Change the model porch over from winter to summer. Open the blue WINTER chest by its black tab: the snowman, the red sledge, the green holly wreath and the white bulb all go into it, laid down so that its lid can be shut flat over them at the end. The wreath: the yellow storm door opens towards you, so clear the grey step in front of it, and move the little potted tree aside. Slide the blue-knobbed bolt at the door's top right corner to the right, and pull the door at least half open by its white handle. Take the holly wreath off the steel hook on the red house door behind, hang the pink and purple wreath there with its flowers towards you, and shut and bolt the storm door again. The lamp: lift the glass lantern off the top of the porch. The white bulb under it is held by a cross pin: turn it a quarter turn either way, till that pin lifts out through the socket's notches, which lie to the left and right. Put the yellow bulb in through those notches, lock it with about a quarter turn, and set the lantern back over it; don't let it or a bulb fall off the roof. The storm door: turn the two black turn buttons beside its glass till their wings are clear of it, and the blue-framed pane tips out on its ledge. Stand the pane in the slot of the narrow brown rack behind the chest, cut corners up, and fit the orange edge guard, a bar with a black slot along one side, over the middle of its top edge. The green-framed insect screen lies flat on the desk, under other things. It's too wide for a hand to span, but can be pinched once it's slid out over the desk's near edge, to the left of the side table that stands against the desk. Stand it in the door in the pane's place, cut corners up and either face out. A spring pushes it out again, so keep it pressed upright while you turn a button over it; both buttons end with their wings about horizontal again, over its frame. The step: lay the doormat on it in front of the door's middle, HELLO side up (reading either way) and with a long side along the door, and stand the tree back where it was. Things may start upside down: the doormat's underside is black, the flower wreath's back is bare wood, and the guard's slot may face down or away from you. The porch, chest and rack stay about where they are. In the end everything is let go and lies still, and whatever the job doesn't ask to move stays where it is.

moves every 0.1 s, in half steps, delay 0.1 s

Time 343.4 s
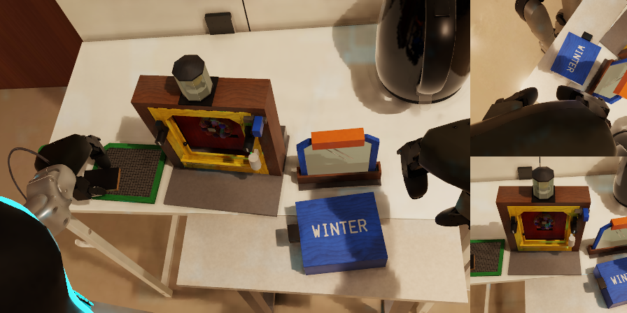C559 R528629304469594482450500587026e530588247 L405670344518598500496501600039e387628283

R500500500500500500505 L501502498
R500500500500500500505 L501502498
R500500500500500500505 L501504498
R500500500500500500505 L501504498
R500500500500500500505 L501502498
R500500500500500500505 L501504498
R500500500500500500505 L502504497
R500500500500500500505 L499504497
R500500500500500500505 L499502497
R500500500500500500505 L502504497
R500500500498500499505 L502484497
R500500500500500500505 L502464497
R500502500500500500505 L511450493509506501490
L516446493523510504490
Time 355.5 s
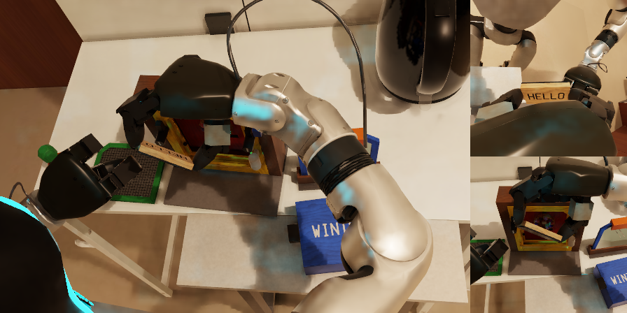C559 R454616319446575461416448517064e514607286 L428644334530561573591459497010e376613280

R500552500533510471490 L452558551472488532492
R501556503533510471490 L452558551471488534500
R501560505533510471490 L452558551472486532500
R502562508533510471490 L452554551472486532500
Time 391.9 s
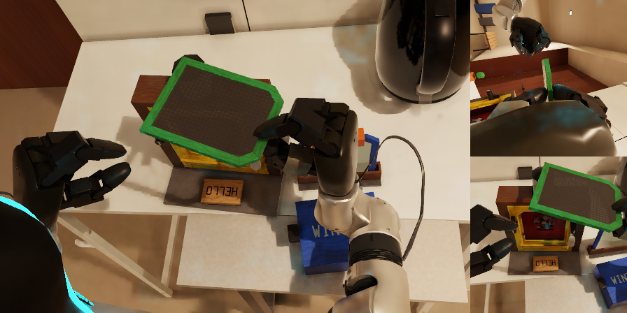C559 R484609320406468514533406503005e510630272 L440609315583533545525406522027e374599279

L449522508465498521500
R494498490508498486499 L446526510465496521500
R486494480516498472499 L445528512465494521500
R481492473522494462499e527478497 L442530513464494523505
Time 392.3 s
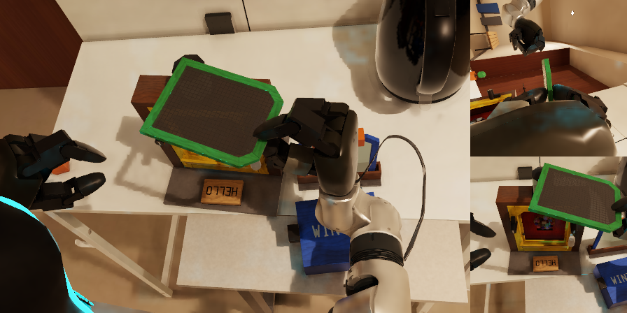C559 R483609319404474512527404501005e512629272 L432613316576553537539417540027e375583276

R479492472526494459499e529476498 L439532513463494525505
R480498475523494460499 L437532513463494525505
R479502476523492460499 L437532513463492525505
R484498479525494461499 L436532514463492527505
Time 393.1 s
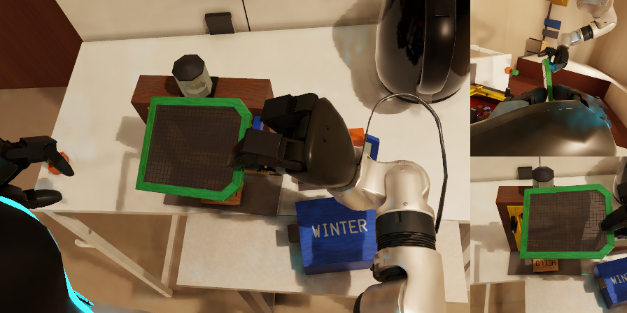C559 R476608311402520501480406474004e518621273 L413624318553585506558459571027e380572274

R486506485523492460499e522462501 L434524518470492529505e490512494
R484510488521492459499 L431526516467490529505
R481512489519492463499 L429532512464490530505
R483512490520494461499 L434524518469492526505
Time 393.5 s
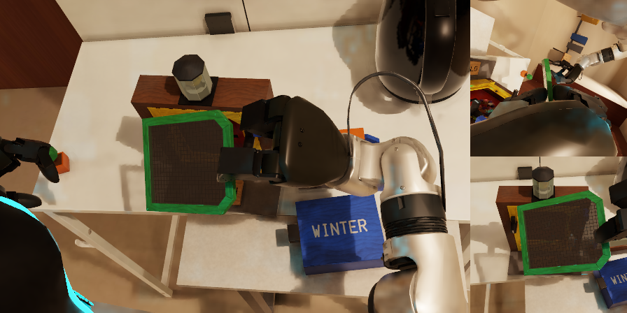C559 R473610308410544500460418460004e521616274 L404630319538592488562485577027e379574274

R484512491520494461499 L438518520473492526500
R485512494523492460499 L456506516485492519500
R484512495522492462499e507462511 L473498515497492510500
R484516495521492459499e507460511 L487494511502494504500
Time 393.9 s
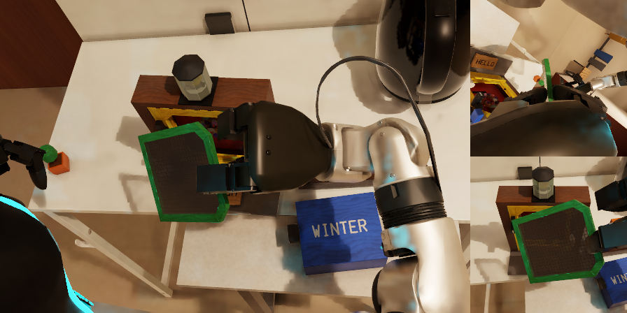C559 R470612307423564502445436447004e521611276 L398633320528593476562502579027e377577275

R483518497518494460499 L489494512503494502500
R482518499517492462499 L490494510503494502500
R483516502519494463499 L490492510
R483518502520492461499 L492494507
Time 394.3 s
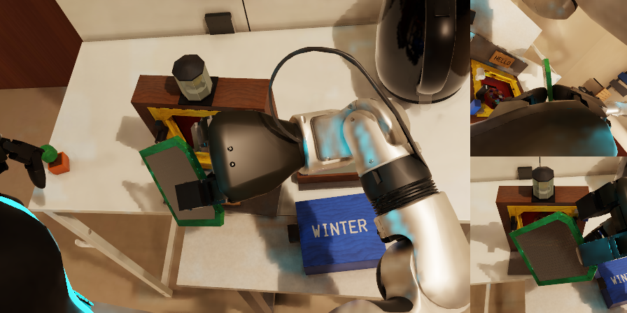C559 R467615306441581507435458437004e521605279 L397633321528593477561502580027e377577275

R483520502520492461499 L494496506
R482520503518492460499 L496498502
R484520504517492462499e486466520
R484520504516492463499e484464521 Le494508494
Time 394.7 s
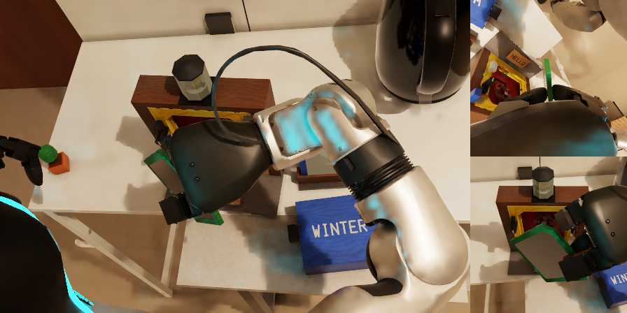C559 R464619307463592515432484429004e519601283 L396632322528594478559501580027e377577274

R483522506516492463499 Le494508494
R483524506518492464499 L500506496
R483522509519492463499 L497512489492502502500
R485522510519494463499
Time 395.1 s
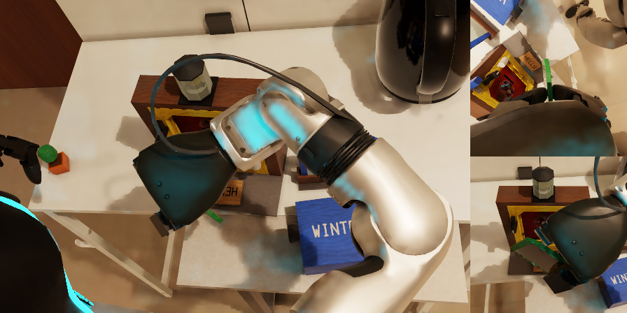C559 R461624307485596525436510424004e514595288 L396633322528593478559502581027e377577274

R487524511519494463499
R489526512518492464499
R489528512518492464499
R491528516519492463499
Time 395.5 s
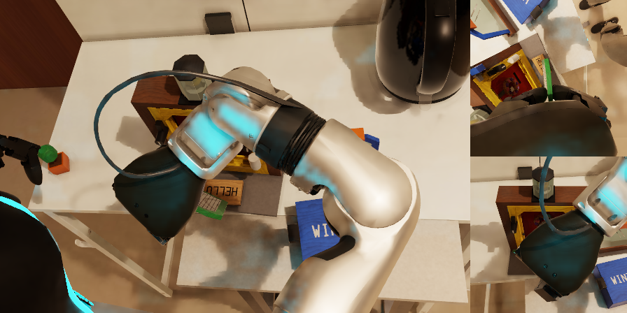C559 R458628308505593536448533421004e508591292 L396632322528593478560502580027e377577274

R496530519520494461499e458476517
R499530518518494464499
R502530517517496471499
R502526517515496478499
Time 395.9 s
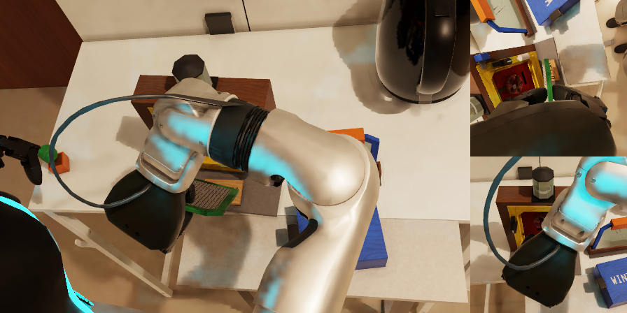C559 R458634310523586546464552423004e500588295 L396632322528593478560502580027e377578274

R502516517514498483499
R502512517512498486499
R503512515511498488499
R503512515511498488499
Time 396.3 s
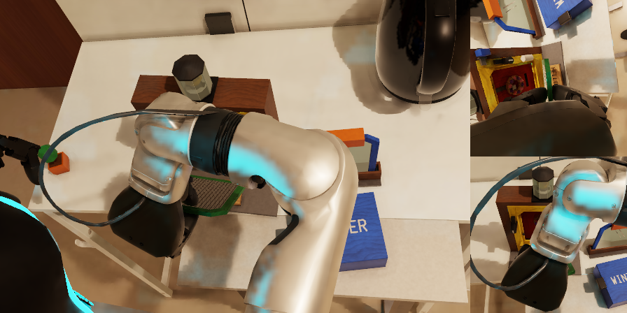C559 R458638311530580552472560425004e497589296 L396632322528593478560502580027e377578274

R503512515511498488499
R502506513509500492499
R502500513506502497499e493490500
R499496509e496488500
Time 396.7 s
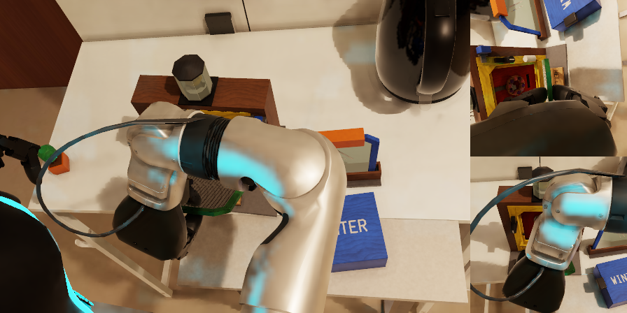C559 R459640312534575557478565427004e495589297 L396632322528593478560502580027e377578274

R496496507
R497498505
R497496505
R498496503
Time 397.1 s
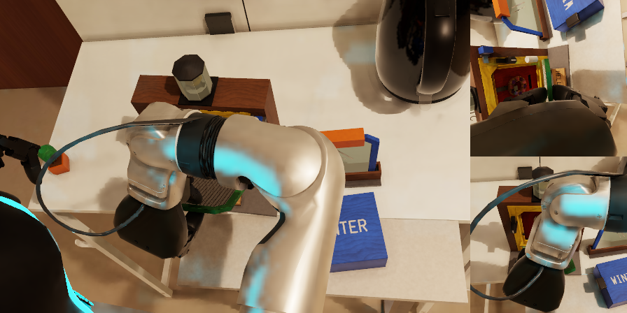C559 R459640313534575557478565427004e495588297 L396632322528593478560502580027e377578274

R498498503
R498498503
hold
hold
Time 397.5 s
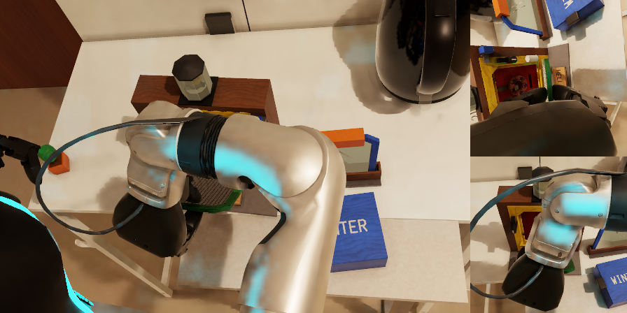C559 R459639313534575557477565428004e495588297 L396632322528593478560502580027e377578274

hold
hold
R498502508503500495499
R497502512504500493499
R500502516506502490499
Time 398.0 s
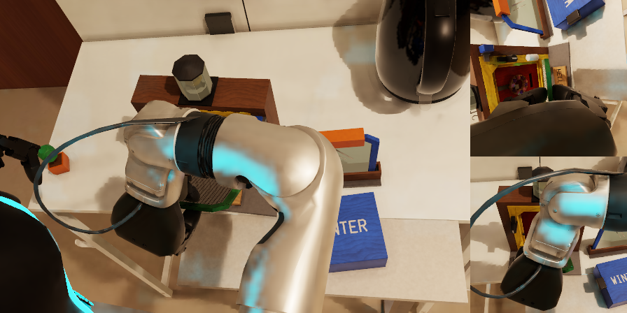C559 R458639314534574558477566429004e493588297 L396632322528593478560502580027e377578274

R504502516504502489499
R502502517504500489499
R503504518506500490499
R505502512505502491499
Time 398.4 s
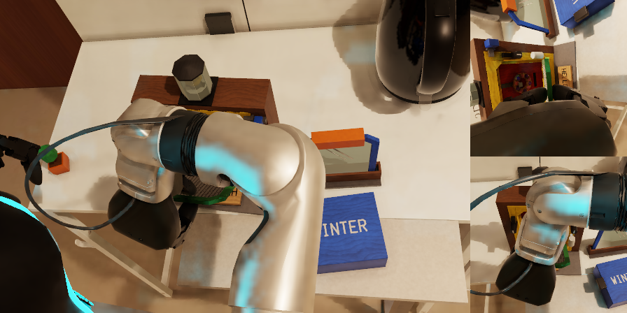C559 R457640317538570560481569431004e490587297 L396632322528593478560502580027e377578274

R505502507501502494499
R505500503
R506502501
R506500501
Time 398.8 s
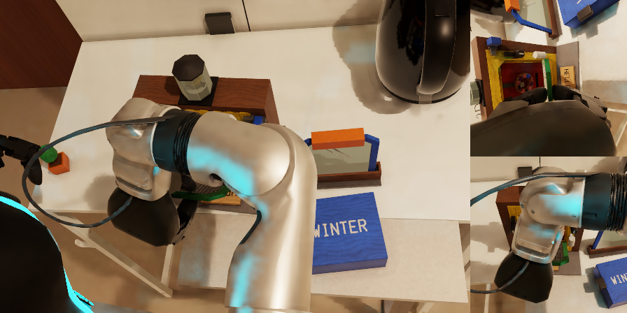C559 R457640317540570560481570431004e489587297 L396632322528593478560502580027e377578274

R506500501
R504500500
hold
hold
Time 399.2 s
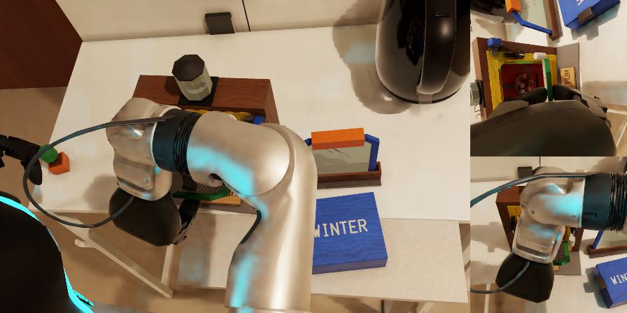C559 R458640317540569560482570431004e489587297 L396632322528593478560502580027e377578274

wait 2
R506498506500492504499
R511498509500484507499
R507498511501486505499
R501500510501492503499
R503500506
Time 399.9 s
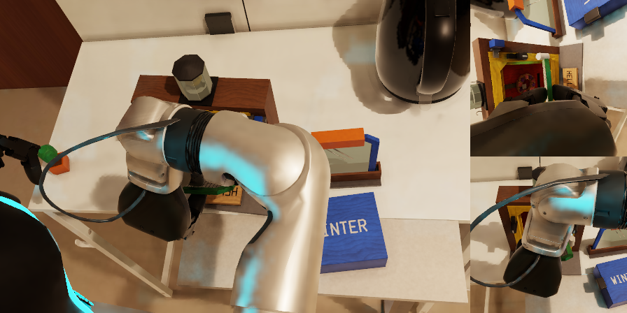C559 R460639319535570562484570430004e492587297 L396632322528593478560502580027e377578274

R508500502
R505500503500504500499
R499500506500508500499
R496500511499510502499
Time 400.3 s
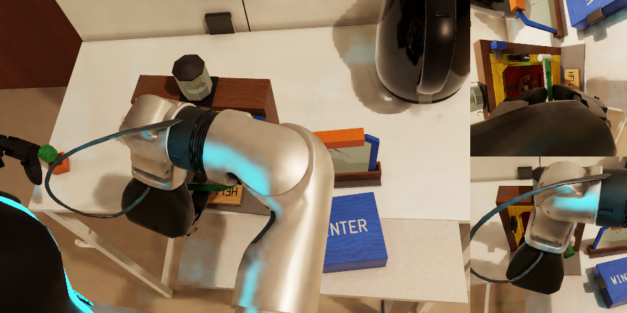C559 R460639320536570561483570430004e492587297 L396632322528593478560502580027e377578274

R495500513497508501499
R495500516495504501499e481488501
R496500519493502500499e479486500
R500500516
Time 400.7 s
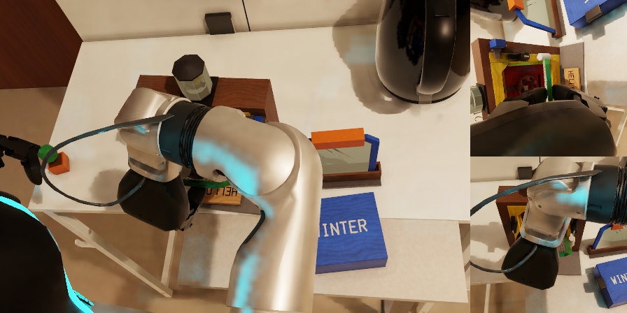C559 R459639322537573557480567428004e489586297 L396632322528593478560502580027e377578274

R502504517496502500499
R503504518495502501499
R504504521
R504502516
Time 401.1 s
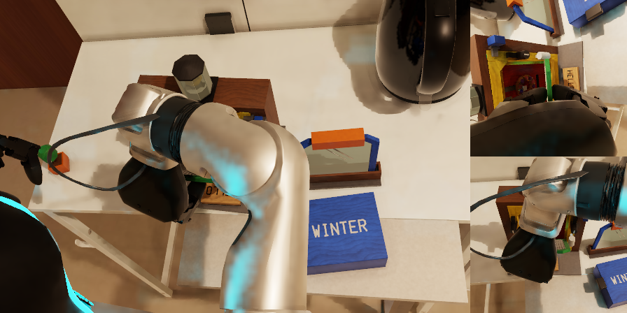C559 R460640324537576553479562425004e487586297 L396632322528593478560502580027e377578274

R503500511
R500498507
R500498507
R500498507
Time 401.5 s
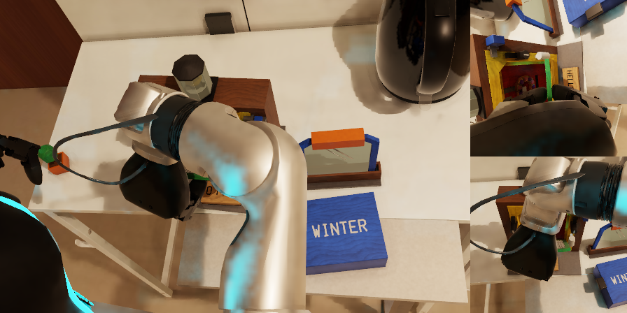C559 R460640324537577552479562424004e486586297 L396632322528593478560502580027e377578274

R500498507
R500498507
R501500505
R500500504
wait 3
R501500505497500501499
R502502513495500501499
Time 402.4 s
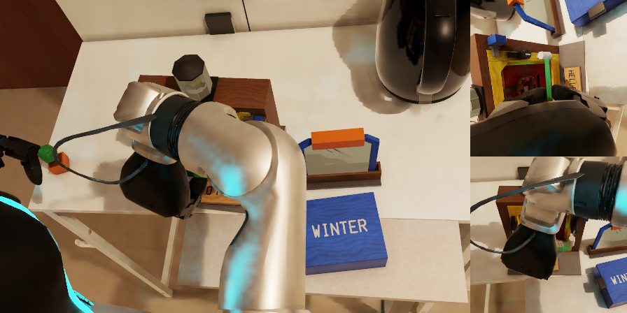C559 R460640325537576553479563425005e486586297 L396632322528593478560502580027e377578274

R504502514492500502499
R503506511
R503510506
R502510504
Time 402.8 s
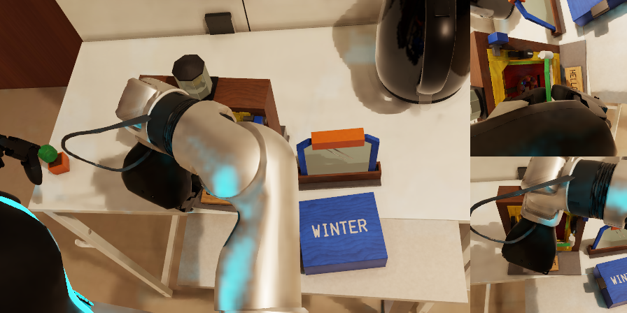C559 R460640327536578550478560423005e484586297 L396632322528593478560502580027e377578274

R501508503
R500508500
R500510500
R500510500
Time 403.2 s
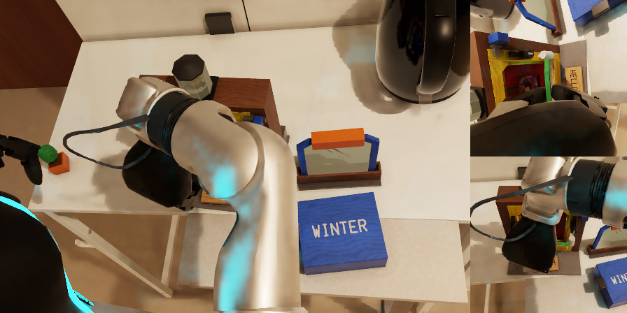C559 R460640327536578551478560423005e484586297 L396632322528593478560502580027e377578274

R500508500
R501510498
R501510498
R501510498
R501510498
R501510498
R501510498
R501510498
R500506496501498498499
R500504493504498498499
R500506493501500498531
R500506493497500501531
R500506488495500501522
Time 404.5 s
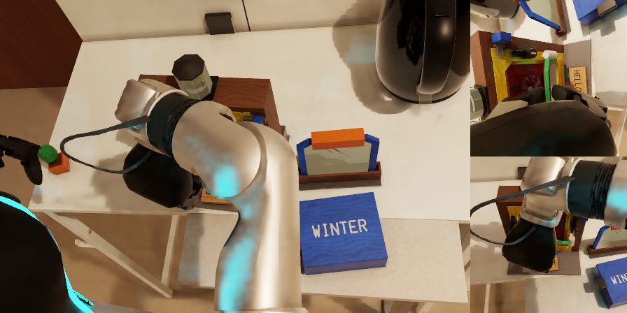C559 R460640329537575555479565427014e485586297 L396632322528593478560502580027e377578274

R498506487492500502515
R498506487492500502510
R497504489493500500508
R498502492495500501507
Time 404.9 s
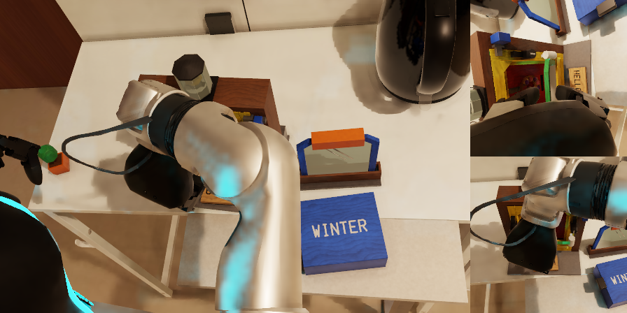C559 R460640328537576554479563425023e485586297 L396632322528593478560502580027e377578274

R499502495497500501506
R499500497499500502506
R500500500500500500505
R500500500500500500505
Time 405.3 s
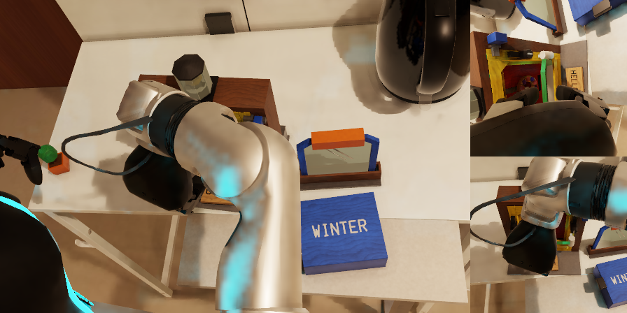C559 R460641327537577553479562424024e485586297 L396632322528593478560502580028e377578274

R500500500501500498505
R500500500501500498505
R500500500500500500505
R500500500500500500505
R500500500500500500505
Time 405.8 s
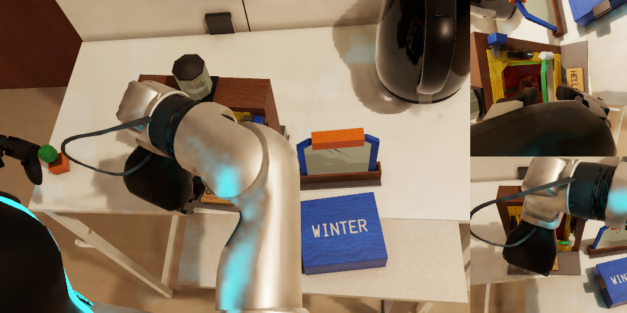C559 R460641327537576553479562425024e485585297 L396632322528593478560502580028e377578274

R495476485500500500505
R490454469500500500505
R490450465500504507500
R492462465501506514500
R499480478504512525500 L518506501514508504495
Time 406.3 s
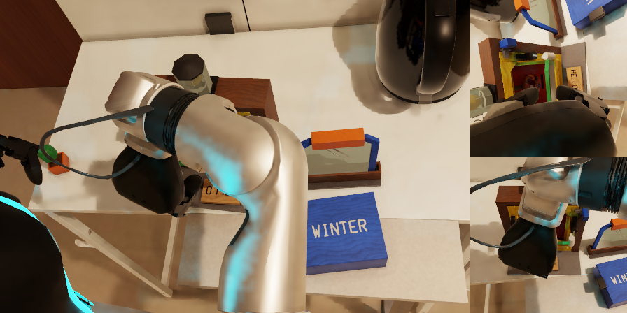C559 R460633323536577553475563426024e490583296 L396632322528593478560502580028e377577274

R503494483505514535500 L533510503527514506495
R505500491507516541500 L544514500535520511495
R501498494510516543500 L546514501538522510495
R499496495511516541500 L546516501540522511493
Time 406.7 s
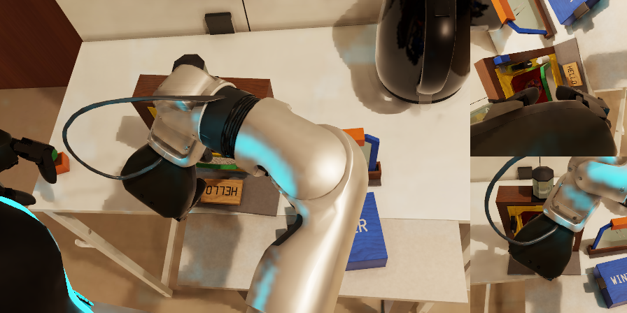C559 R463634321526582551453557433024e502586294 L403634322523597493567489573025e377578274

R500496493510516543500 L545516503540522511495
R499494495510516543505 L547514502540522511493
R500494496512518544505 L547514502540522511495
R499492497513518542505 L547514502540522511493
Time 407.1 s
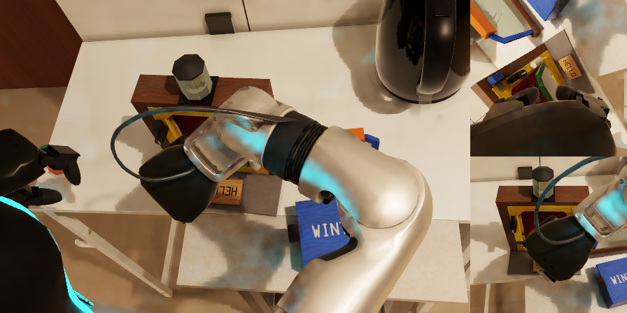C559 R465636320513584552432546442024e514593288 L411637323519597513576477561019e376581275

R501490498515518543505 L547512502540524511495
R502490501516518541505 L549510503541524512494
R502490501515516543505 L549510503541524512500
R502488501515516543506 L549510503542524511500
